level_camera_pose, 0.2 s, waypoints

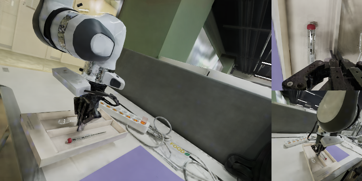R -93 269 402, 0 100 0, -77 0 64, 5. Camera 336, 8 21 97, 93 -37 0
R477567350500600500423500564005

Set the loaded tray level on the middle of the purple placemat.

R477566350500600499423501564000
